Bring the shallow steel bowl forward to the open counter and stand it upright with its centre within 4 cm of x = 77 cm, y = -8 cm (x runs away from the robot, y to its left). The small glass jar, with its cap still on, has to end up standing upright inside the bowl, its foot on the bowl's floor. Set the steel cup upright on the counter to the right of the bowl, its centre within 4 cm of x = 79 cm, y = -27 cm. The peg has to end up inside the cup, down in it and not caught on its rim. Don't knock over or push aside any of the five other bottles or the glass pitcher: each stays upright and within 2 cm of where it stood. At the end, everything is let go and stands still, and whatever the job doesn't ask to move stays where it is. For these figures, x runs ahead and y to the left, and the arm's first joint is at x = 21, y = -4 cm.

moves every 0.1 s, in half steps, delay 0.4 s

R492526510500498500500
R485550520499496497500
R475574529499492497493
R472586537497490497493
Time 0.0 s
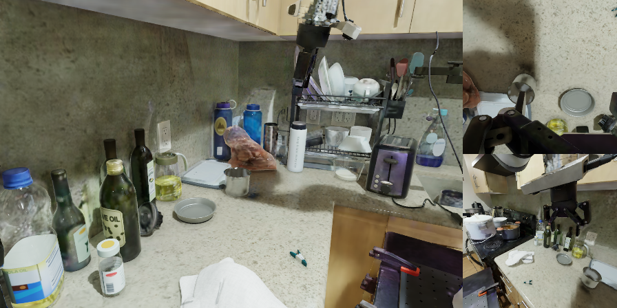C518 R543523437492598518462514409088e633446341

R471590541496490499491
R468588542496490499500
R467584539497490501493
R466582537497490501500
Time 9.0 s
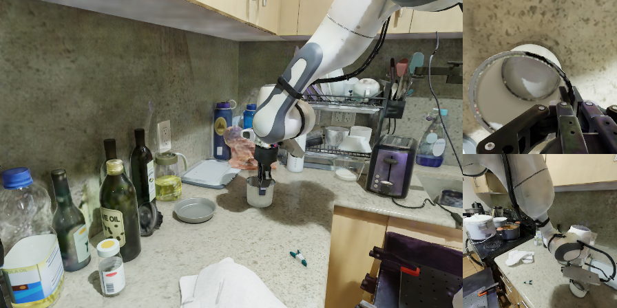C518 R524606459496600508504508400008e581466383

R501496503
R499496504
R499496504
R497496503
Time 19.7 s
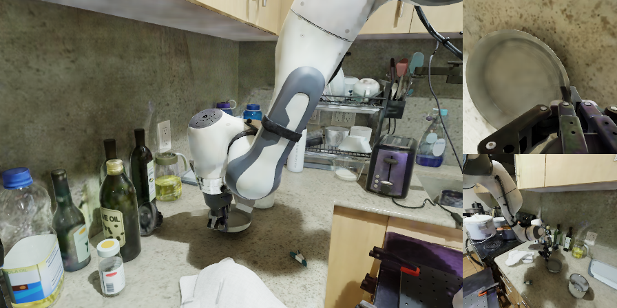C518 R495611414511594533472535410005e562469353

R503516503504518499494
R501518504504516499494
R497516508504514499494
R497512509504510499494
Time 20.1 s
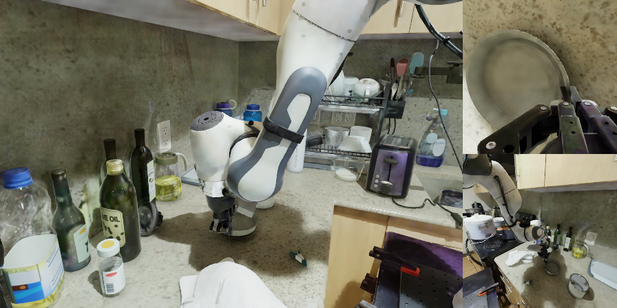C518 R497613412513594532466534413005e562469353

R494508511504508499494
R492506512504506499494
R492506512504506499494
R492506512504506499494
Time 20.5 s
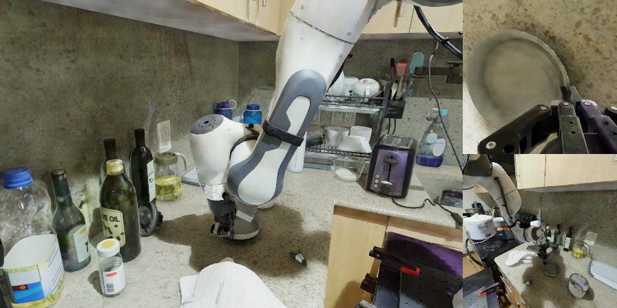C518 R499614411515594531461534414005e562470352

R492504512504504499494
R490504509
R491502507
R492500504
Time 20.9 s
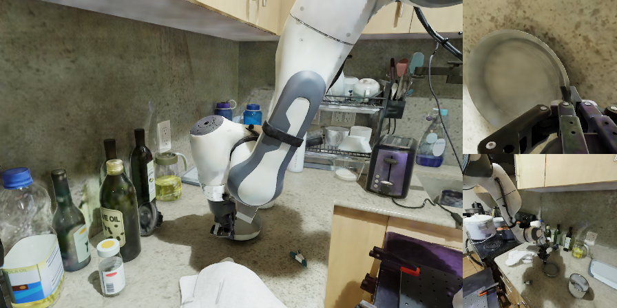C518 R499615411515594531460534415005e561470352

R497500503
hold
hold
hold
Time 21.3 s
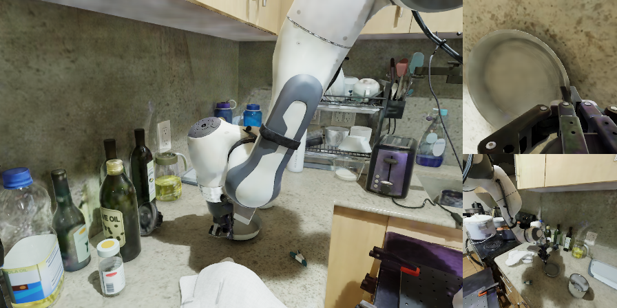C518 R498615413516593532458536416005e560471352

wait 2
R503500499498500499528
R503500499498500499528
R501498498498500499527
R499496497500500500518
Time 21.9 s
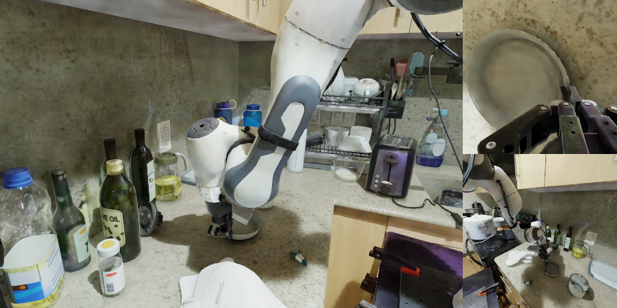C518 R498616413516593533458536417005e560472352

R501466485500500500510
R503438473
R528434463494514506500
R552442459490526511500
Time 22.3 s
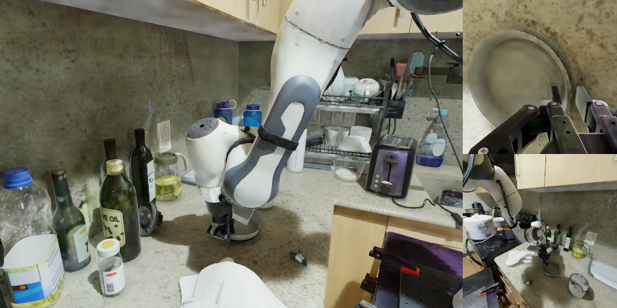C518 R498616413516593533458536417028e560471352

R584464459484536516500
R603480460484540516500
R607488459483540517505
R604492458484540522505
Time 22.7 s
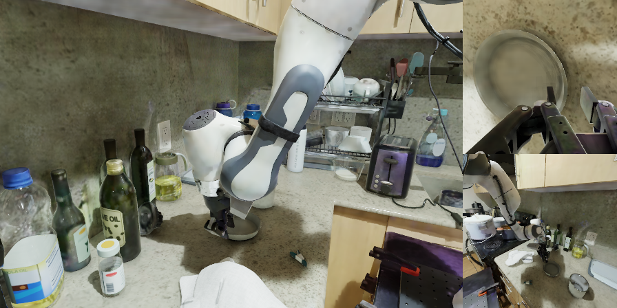C518 R498610411516593532456535418033e563468351

R602492457483540524505
R601492459483540524500
R599490458483540524500
R597488458483540524500
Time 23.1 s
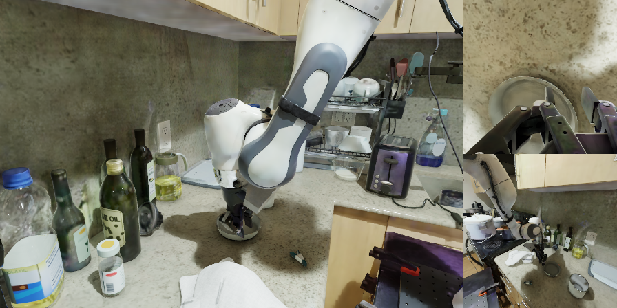C518 R510608407517596522438528426037e571461352

R597486460486540523500
R595486459486540523500
R567486466489530519500
R557496471492526518500
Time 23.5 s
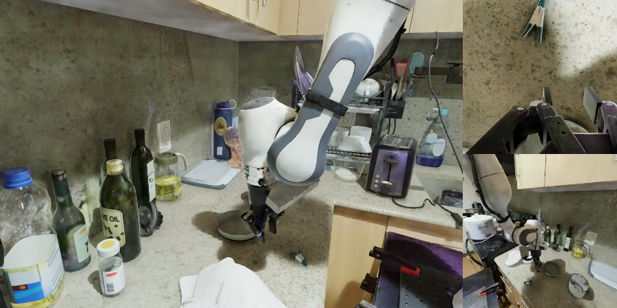C518 R524609403512599512423517439040e580456354

R547506474492522516500
R537508479495516513500
R524516485497508509500
R512520491499502508500
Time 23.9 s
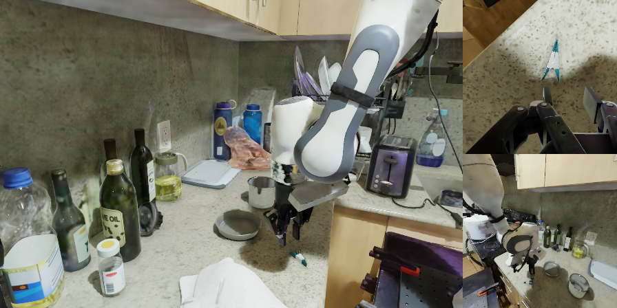C518 R537609399507600504411508454040e588452356

R506524496502498507500
R504522501502498505500
R505524504
R504524506
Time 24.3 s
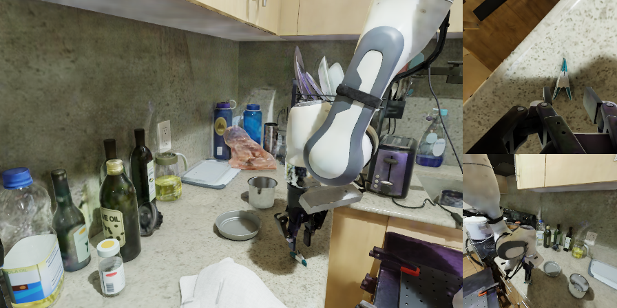C518 R542611396503600500407503463040e590451357

R502524507
R501524509
R499524508
R499522510
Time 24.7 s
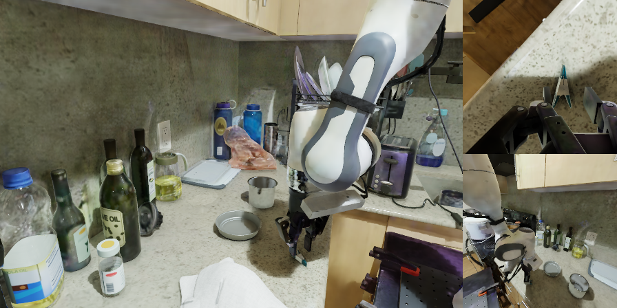C518 R542614395502600499407501463040e587453358

R496516511
R496512511
R494508511
R494504511
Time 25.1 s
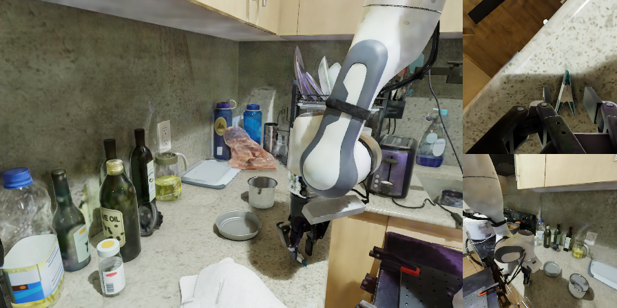C518 R543617394501600499407501463040e585454359

R495504509
R495504509
R497504508
R500502506
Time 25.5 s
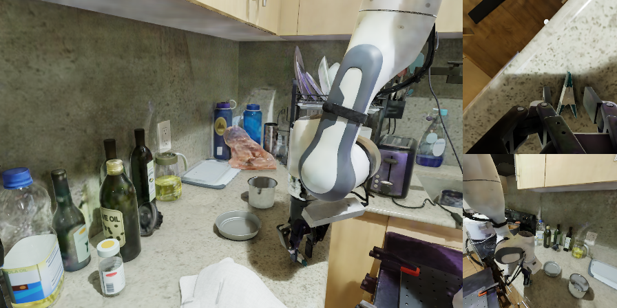C518 R543618394502600499407501463040e583455359

hold
hold
hold
hold
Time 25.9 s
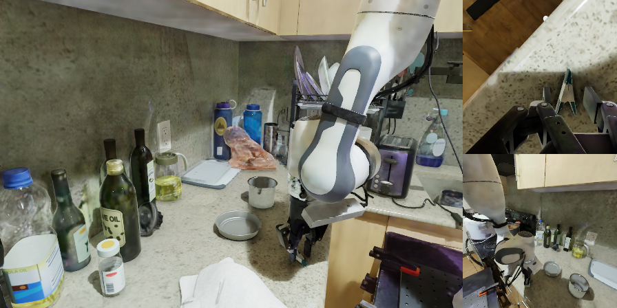C518 R542618395500600500407500462040e583455360

R499500497500500500460
R501498498500500500460
R500500500500500500462
R500500500500500500472
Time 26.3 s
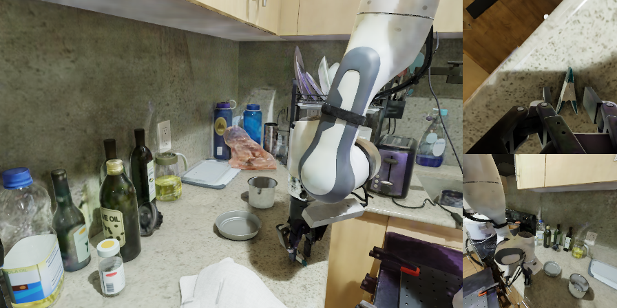C518 R542618396500600500408500462040e583455360

R500500500500500500481
R501498498500500500487
R498466512500492500487
R494434523500484500487
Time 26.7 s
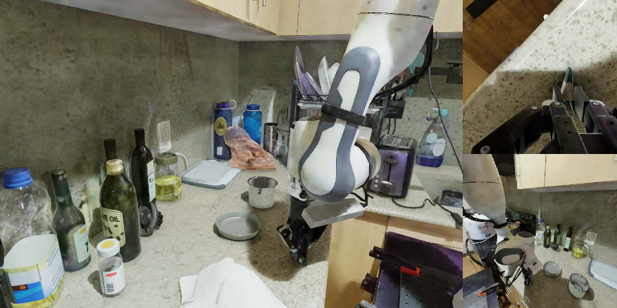C518 R542618396500600500408500462016e583455360

R492416540500478500490
R490404545497478501490
R489412551496480501490
R490426558496480499490
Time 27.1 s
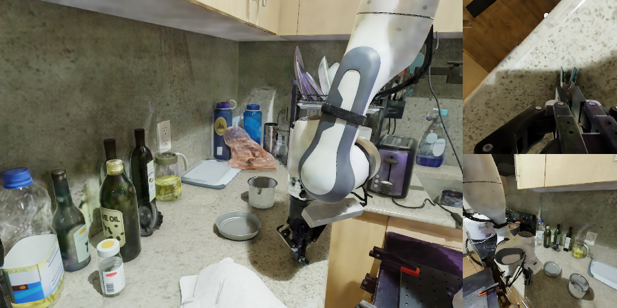C518 R542618397500600501408501460013e584455360

R489440568496480499490
R490452577497478497490
R492458582498478495490
R491462586498480495490
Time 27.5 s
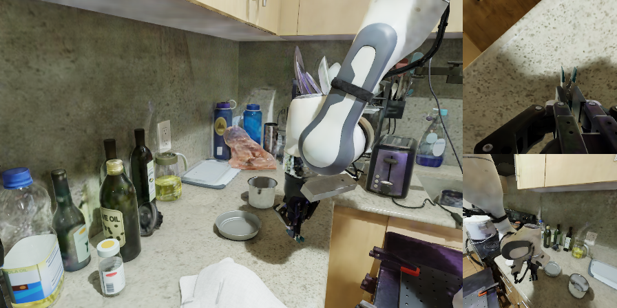C518 R539607405499600502413500450013e592451359

R489466587499480496490
R488470589499480496490
R488476589498480495490
R485480590498482495490
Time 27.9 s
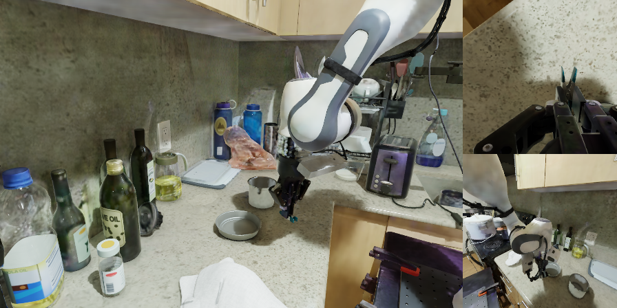C518 R536599417498600501419499442013e595450361

R485484592498482495490
R482486593498480495490
R480490593498480495490
R478492592498478495490
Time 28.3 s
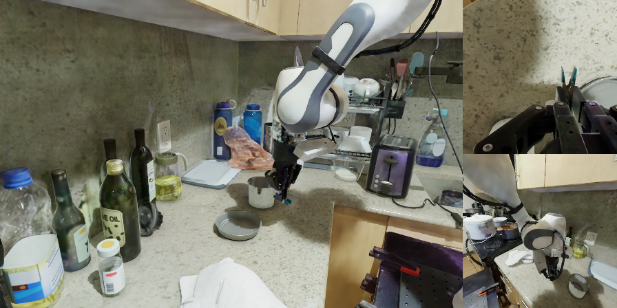C518 R534594429498600501425499434013e594451363

R477498591498478495490
R477502591498478495490
R476504593496480494490
R475506595496480494490
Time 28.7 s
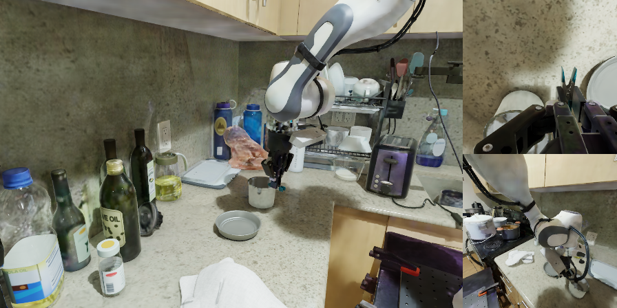C518 R532591443498600502432500427013e589454367

R475516589497480497490
R475524583497482497490
R483540555497488497490
R488552534497494497490
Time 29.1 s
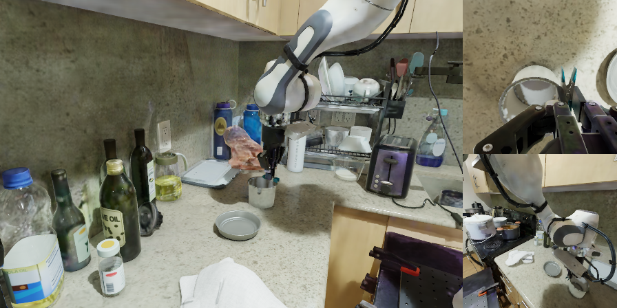C518 R529590456499600502440500420013e584459373

R492558516
R493558508
R493552508
R495546509
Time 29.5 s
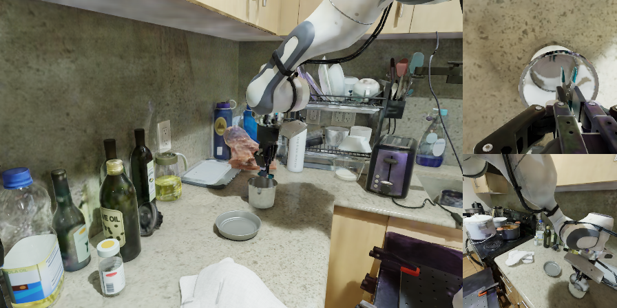C518 R526594467499600501447501415013e579465379

R496538511
R496524511
R496518511
R495514509
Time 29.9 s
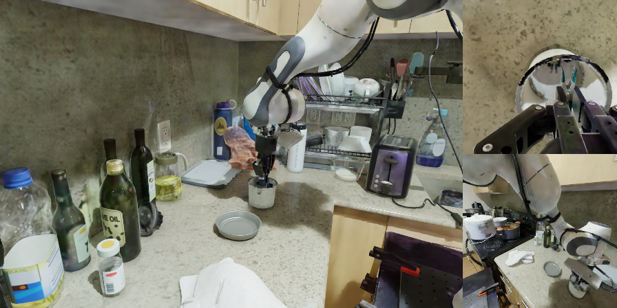C518 R526602467500600500448500415013e575470383

R495516509
R495518507
R497520508
R497518509
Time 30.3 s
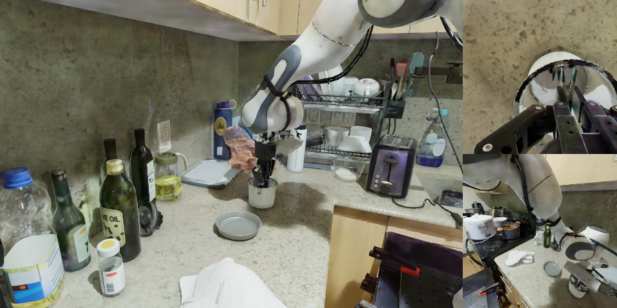C518 R526607468500600500448500415013e573472384

R497512509
R497504509
R495500509
R495498507
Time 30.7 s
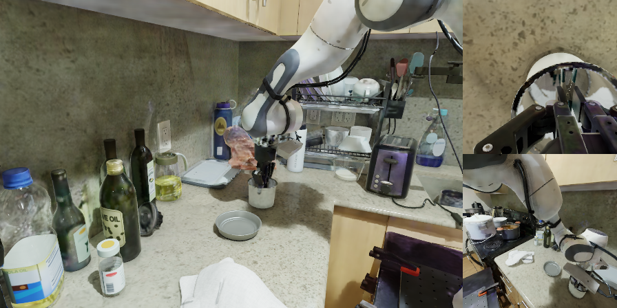C518 R526610468500600500448500415013e573473385

R496500505
hold
hold
hold
